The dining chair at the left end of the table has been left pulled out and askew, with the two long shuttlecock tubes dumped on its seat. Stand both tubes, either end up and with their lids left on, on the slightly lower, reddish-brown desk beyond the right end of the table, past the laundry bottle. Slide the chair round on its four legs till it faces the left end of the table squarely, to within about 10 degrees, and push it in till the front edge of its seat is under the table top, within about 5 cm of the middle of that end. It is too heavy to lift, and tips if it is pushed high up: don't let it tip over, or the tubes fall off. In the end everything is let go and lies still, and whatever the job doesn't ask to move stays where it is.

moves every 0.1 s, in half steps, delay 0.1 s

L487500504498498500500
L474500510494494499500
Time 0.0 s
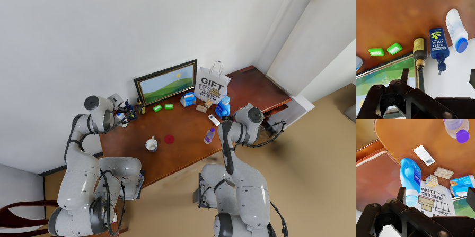C559 R591710381505588547400502508089e561667234 L408711396505588547400502505089e413665247

L440500521488488498500
L412498535480482497500
L373496551472474498500
L347496561464470497500
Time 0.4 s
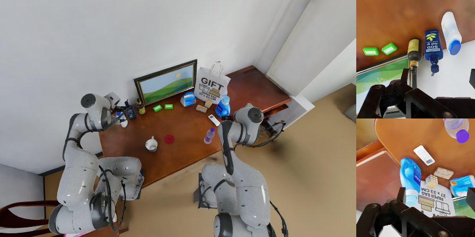C559 R591710381505588547400502508089e561667234 L401712398504590544400504499089e414661251

L327496573458468498500
L318498579454466497500
L315498583452464497500
L313500583450464496500
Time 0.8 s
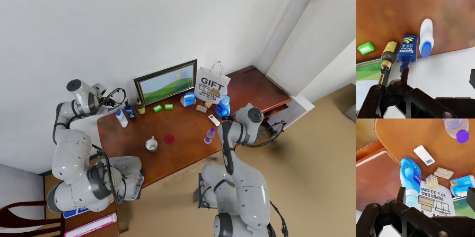C559 R591710381505588547400502508089e561667234 L378712405501596530402507482089e414647271

L310498566454462497500
L308496549456458495500
L317494504466456495500
L327490465474454496500
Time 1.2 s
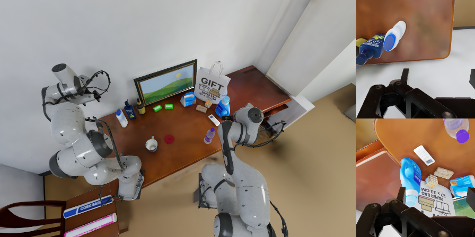C559 R591710381505588547400502508089e561667234 L346713412499600507408502460089e409640301

L346486424484454496500
L362482396493454495500
L375480380497456495500
L382482373499456496500
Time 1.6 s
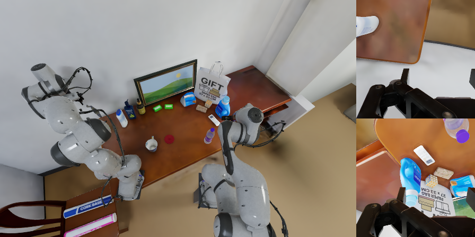C559 R591710381505588547400502508089e561667234 L322714399499600501420499440089e405640310

L389488370498458498500
L393494368498458498500
L406506362498458498500
L413518357498458498500
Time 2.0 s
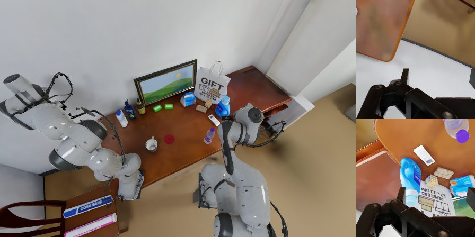C559 R591710381505588547400502508089e561667234 L307713380500600501433500426089e403640308

L425532353498458500500
L436544349498458500500
L447554346498460502500
L453560343500460502500
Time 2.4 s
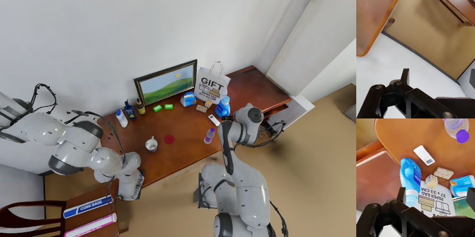C559 R591710381505588547400502508089e561667234 L293719353501600500452500412089e402640305

L457562344500462502500
L460562342500462502500
L471572346500462502500
L481580349500462502500
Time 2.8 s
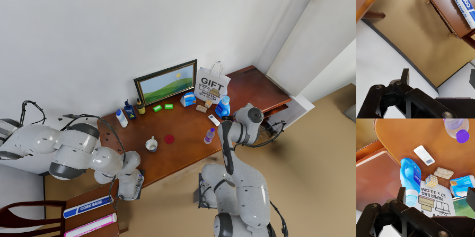C559 R591710381505588547400502508089e561667234 L286729328501600500471501404089e401640302

L510602368500464500500
L536618386500466498500
L563630408501470496500
L581636423501472496500
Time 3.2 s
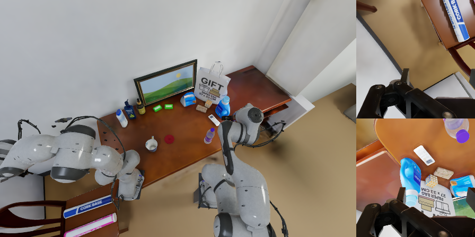C559 R591710381505588547400502508089e561667234 L288743309502600500487500401089e401641300

L591638433501474496500
L596638440503476496500
L600636441503476496500
L599634438503476496500
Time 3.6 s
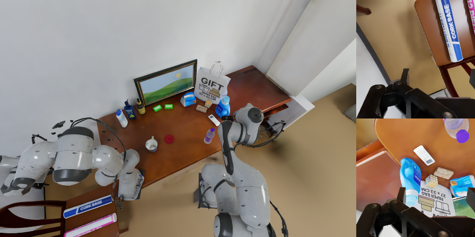C559 R591710381505588547400502508089e561667234 L301764297506600500500500400089e401641298

L597636436503476496500
L595638438501476496500
L593640435501476496500
L590644427497478495500
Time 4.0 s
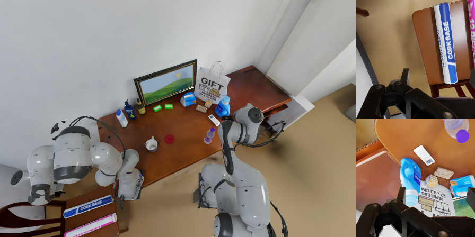C559 R591710381505588547400502508089e561667234 L318787288509599505516504401089e395642302

L589648419495480493500
L590652415491482491500
L581650423491486491500
L569648436493488491500
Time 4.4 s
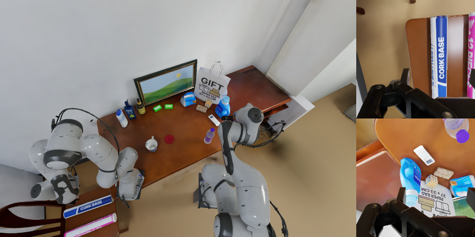C559 R591710381505588547400502508089e561667234 L330805278510599506527503404089e381648312

L545642456495492493500
L520640473499496496500
L498640486
L489642492
